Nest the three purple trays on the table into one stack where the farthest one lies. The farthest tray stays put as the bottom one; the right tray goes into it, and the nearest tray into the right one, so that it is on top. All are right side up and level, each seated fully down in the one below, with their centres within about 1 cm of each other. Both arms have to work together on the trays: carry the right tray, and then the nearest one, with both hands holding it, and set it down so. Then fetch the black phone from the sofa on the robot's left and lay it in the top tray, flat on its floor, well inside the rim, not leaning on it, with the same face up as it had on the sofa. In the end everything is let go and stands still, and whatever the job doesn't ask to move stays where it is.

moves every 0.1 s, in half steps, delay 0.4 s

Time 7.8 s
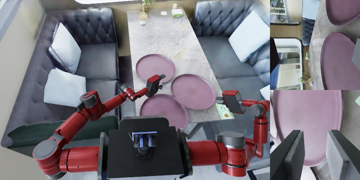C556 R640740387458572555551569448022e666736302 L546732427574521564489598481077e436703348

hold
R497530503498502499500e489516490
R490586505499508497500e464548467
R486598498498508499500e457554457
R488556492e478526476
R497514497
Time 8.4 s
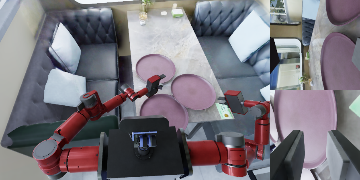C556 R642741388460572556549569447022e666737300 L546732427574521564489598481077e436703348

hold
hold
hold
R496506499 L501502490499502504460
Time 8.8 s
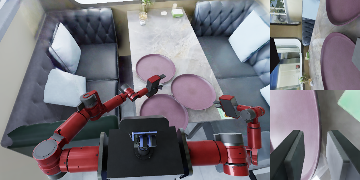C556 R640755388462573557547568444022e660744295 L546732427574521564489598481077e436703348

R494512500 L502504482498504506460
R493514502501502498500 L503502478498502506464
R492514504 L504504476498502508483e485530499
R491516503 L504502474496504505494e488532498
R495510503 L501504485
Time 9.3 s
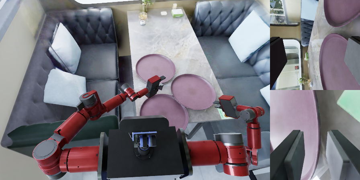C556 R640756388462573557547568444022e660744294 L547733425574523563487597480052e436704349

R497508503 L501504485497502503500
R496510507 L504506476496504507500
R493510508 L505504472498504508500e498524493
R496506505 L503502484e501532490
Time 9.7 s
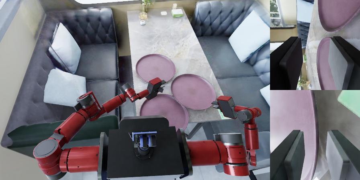C556 R639758389464573558547568444022e658746294 L547733420574527561482596478027e433708349

R496506505 L503506484497502503500
R496508507 L504506476496504507500
R495510509 L505504472496504507500
R496506505 L503502484e505520491
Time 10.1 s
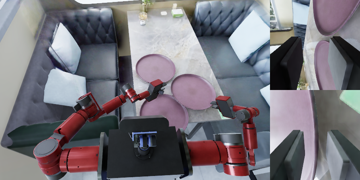C556 R638760390464573558547568444022e658747294 L548734416574532559477595477026e432710349

R497502501500500500478 L503502484498502506500e508524490
R500500500500500500478 L504508474496502507500
R500500500499500502495 L505504472496504507500
L504502482
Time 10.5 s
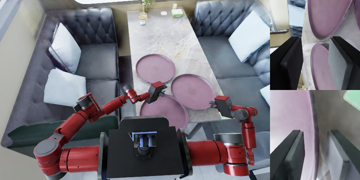C556 R637762391464573558547568444022e657747295 L549736411574537556473593475026e432711348

R495500496504498501500 L503502484499504504500e507514492
R489500494505498504500 L504506476498504508500e509518490
R487502494504500506497 L507506473496504507500
R491500495 L506502481
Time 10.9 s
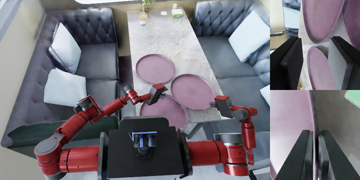C556 R637762392463573558546568444005e656748295 L549737407573542554468591472026e433714347

R486500491504500506497 L504502482499502504500
R478500489510500509498 L504508476498502506500
R475502488509500511498 L505508472498504508500e511510491
R484502491506500508498 L503504484496502505500e509512490
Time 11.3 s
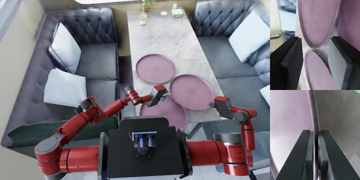C556 R635762391461570560545571446004e655749292 L550738402572547551463588471026e435716346

R484502491 L505506485497502501500
R480500489 L504512480499504504500
R478500489 L504514480498504506500
R482500490 L503510484
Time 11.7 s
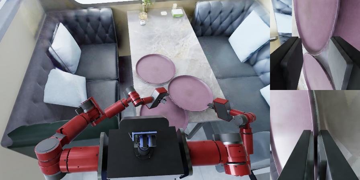C556 R631762389457564564540577450003e651752288 L550739398571551549459586470026e436716345

R484500493 L502510486499502504500
R484502493 L502512488
R486502491e502496488 L501512490e507512492
R488500492e506496489 L501512490499500502500e507512492
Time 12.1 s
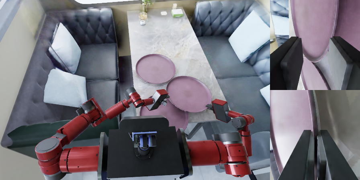C556 R627761387457563565539578451002e649753285 L551742394570554546456584469026e437717344

R490502492497500501499 L503510490497502503500
R489502494 L502508492
R491500495 L501506496
R495500496 L502506494
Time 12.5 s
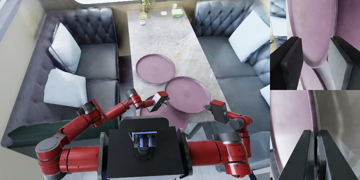C556 R624761385457563565539578451002e649753284 L551744392570555546454583469026e437719343

R496502499 L500508494
R496502499 L501508496499500502500
R496502499 L501506496
R497502497 L501504496
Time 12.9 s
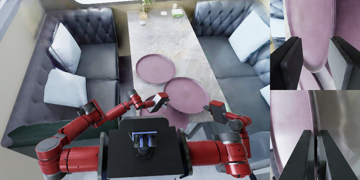C556 R622761384457563565539578450002e649753283 L552746390569557545453582469026e438719342

R497500497 L501504496
R496500499 L501504496499502502500
L501504496
R496502499e508494494 L501504498
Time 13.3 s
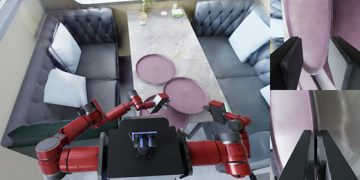C556 R622761384457563565539578450002e648754283 L552747390569557544452582468026e438719342

Re509492492 L499504497
R499502496 L499504496
L501504496
R498502499 L501504496
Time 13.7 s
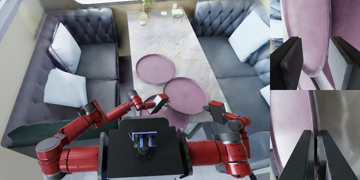C556 R621761384457563565539578451002e648753282 L552748389569558544452582468026e438720342

R498502499 L501504498
R497500497 L501504498499500502500
L501504496
L501502498
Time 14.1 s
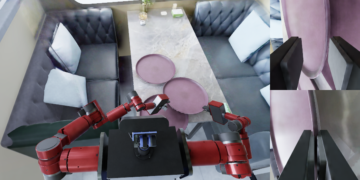C556 R621761384457563565539578450002e649753282 L552749388569558544452582468026e438720342

hold
hold
hold
hold
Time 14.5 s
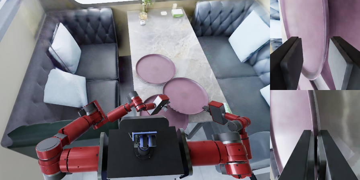C556 R620761383456563564539578450002e649753281 L552749388568559544451581468026e439720341

L501506498
L501512498
L503514499498500499500
L503516499
L503514499499502497500
L502510501
L501510503
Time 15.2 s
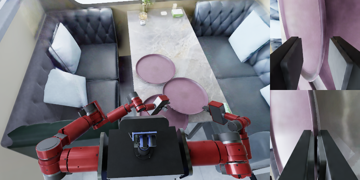C556 R620761383456563564539578450002e649753281 L552751388569558543451581468026e439721341

L506508502
L506508502
L505508504
L504504501
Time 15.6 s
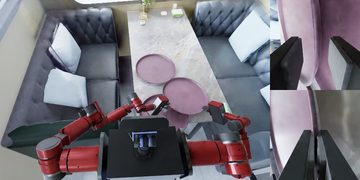C556 R620761383456563564539578450002e649753281 L553754388570558542452581468026e439722340

L504502501
L505504504
L506504502
L504502501
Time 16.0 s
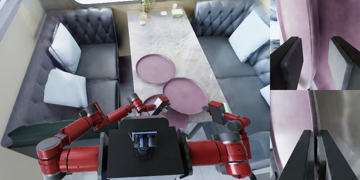C556 R620761383456563564539578450002e649753281 L554755388570558542452581468026e440722340

L503502503
L503502503
L502502501
L502502501
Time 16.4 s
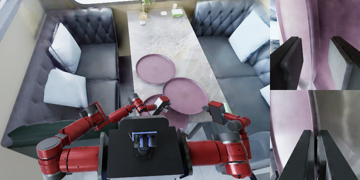C556 R620761383456563564539578450002e649753281 L555756389570558542452581468026e441722339

L504502501
L504502501
L504502501
L503502503
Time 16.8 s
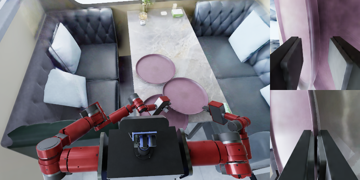C556 R620761383456563564539578450002e649753281 L555757389570558542452581468026e441721339

L503502503
L504502501
L504502501
hold
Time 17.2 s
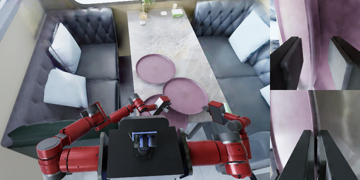C556 R620761383456563564539578450002e649753281 L556757389570558542452581468026e442721339

L502500501500500500474
L500500500500500500474
L500500500500500500490
hold
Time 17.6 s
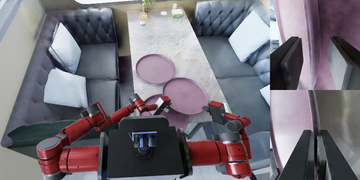C556 R620761383456563564539578450002e649753281 L557758390570558542452581468026e443721338

hold
hold
hold
hold
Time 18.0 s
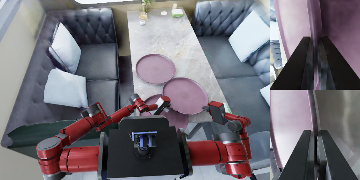C556 R620761383456563564539578451002e649753281 L557758390570558542452582468004e443721338

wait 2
R497494503503502503499 L497496503501498498497
R496488505507502504499 L496492505504498495497
R496482507510500503499 L496488507504500493497
R493476508510502503499 L493484508504500493497
R496482505506502502500 L494488504504500495497
R495484509506500502500 L493492508504498495497
R493478515508500502499 L492488512504498493496
R491476516508500502499 L489488513502498492496
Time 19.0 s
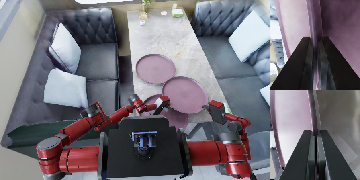C556 R619758384456558568538581455002e648754281 L556756391571554544454584471004e441722339

R489484522 L486494517
R488494523 L486498518498496499496
R488496525501500503499e510496522 L487498521
R489496526e512494523 L487498521501496498496
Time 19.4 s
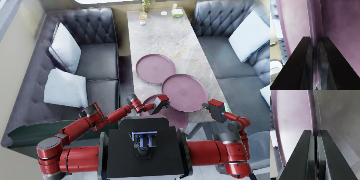C556 R618754387455555571538583460002e647754282 L554753393573550546458587474004e438724340

R489498526499498502499 L487498521
R491496520 L491498514
R491496520 L489498515
R490498524500500500499 L487500519500496500496
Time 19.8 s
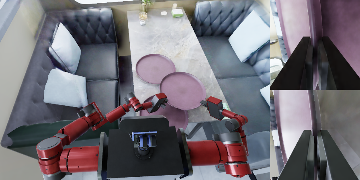C556 R615753391454553571538584462003e647754286 L552753396573549548459587473004e436724341

R489498526 L487500521
R487496527499498502499 L487498519
R487496527 L485498520500496500496
R491496522 L488498517
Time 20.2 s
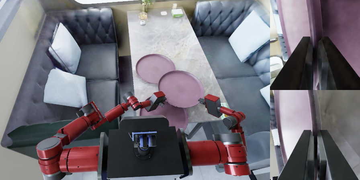C556 R613753396453553570539584462003e648754292 L549753400572549549459587473004e434724342

R491498522499500502499 L491500516
R489498526 L487500519501498498496
R489496526501498503499 L485498520500496500496
R489496526 L485498520
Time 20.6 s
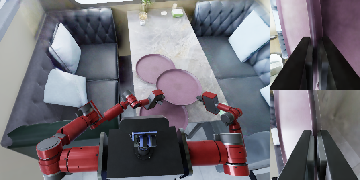C556 R610753401452554569540584463003e647754298 L546753404571549550460587472004e433724343

R489496526500500500499 L487498521
R491496522 L488500517500498500496
R490498524499498502499 L488500517500496500496
R489498526 L487500519
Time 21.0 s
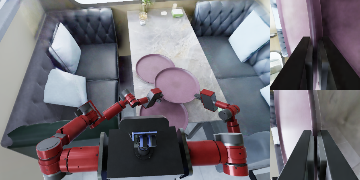C556 R607753406450553568540584464003e646754303 L544753408570549552460587471004e432723343

R489496526 L487500521501496498496
R489496526499500502499 L487500521
R487498527499498502499 L485500520
R490496524 L488498517500498500496
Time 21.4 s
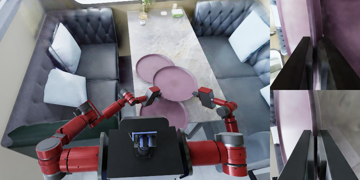C556 R605753411449554567541584464003e645753308 L541753411569549553461587470004e431723344

R491496522 L488500517
R490498524499500502499 L487500519500496500496
R489498528499498502499 L487500521
R489496528 L487498521
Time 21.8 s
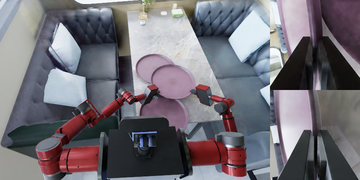C556 R602754416448554566542584465003e643753313 L538753415569548554462588470004e430722345

R489496526501500503499 L485498520500496500496
R491496522 L488500517
R491496522499500502499 L488500517
R489496526499498502499 L487500519
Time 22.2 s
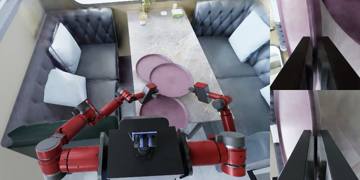C556 R600754421447554565542584466003e641752318 L536753419568548555462587469004e429721346

R489496528 L487500521500496500496
R489496526 L485500520
R488496525499500502499 L486498518
R490498524 L488500517500496500496
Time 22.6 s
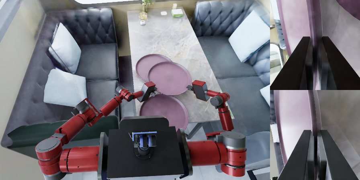C556 R597754426445553565543584467003e639751322 L533753423567548556463587469004e429721346

R492496525499498502499 L488500517
R489496526 L487498519
R489496528 L487498521500498500496
R489496526500500500499 L487500521
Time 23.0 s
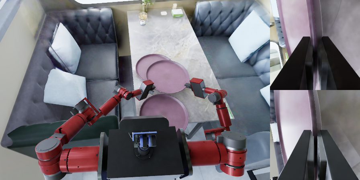C556 R594754431444553564543584468003e637749327 L531753427566549558463587468004e428720347

R489496526 L487500521500496500496e505504497
R490496524499498502499 L488500517e505506497
R490498524 L489500515
R489496526 L487500519500498500496
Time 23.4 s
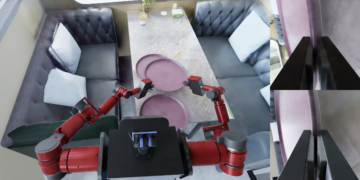C556 R591754436443553563544584468003e635747332 L528754431565549559464587467004e429719347

R489496526501500503499 L487500521
R489496526499498502499 L487500519500496500496
R489496526 L487500519
R490496524 L488500517
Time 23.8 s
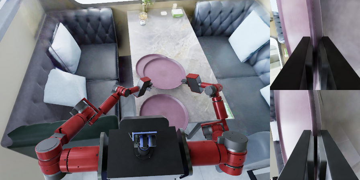C556 R589754441442554561545584469003e633745337 L526754435564549560464587467004e430719347

R491496522499500502499 L488500517500498500496
R489496526 L487500519
R489496528499498502499 L487498521500496500496
R489496528 L487498519
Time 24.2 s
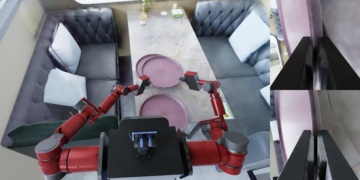C556 R586754446441554560545584470003e630742341 L523754439563549561465587466004e431717348

R489496526 L487498519
R491496522500500500499 L488500517500498500496
R490496524 L488500517
R489496526501500503499 L487500519500496500496
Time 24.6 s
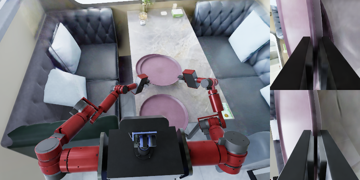C556 R583754451440554559546584471003e627739346 L520754442561549562466587465004e432715348

R492496525 L490500518e511494497
R493496523499500502499 L491498516e511496499
R491496520 L491500514
R493496521499500502499 L491500514501496498496
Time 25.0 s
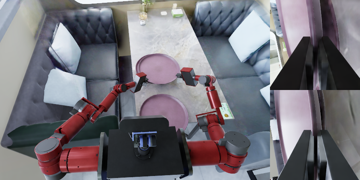C556 R581754456439553559546584471003e624735350 L518754446560549563466587465004e434713348

R494496517 L492498512
R496496513 L493500508
R498500512499500502499 L495502509
R498502512 L495504509
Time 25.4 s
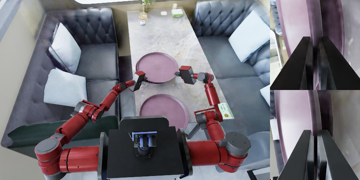C556 R578754460438553558546584472003e622731353 L516754450560549564467587464004e436711348

R498500512 L496504505
R499502510 L496504505
R499502508 L496504505
R499502508 L496504505500498500496
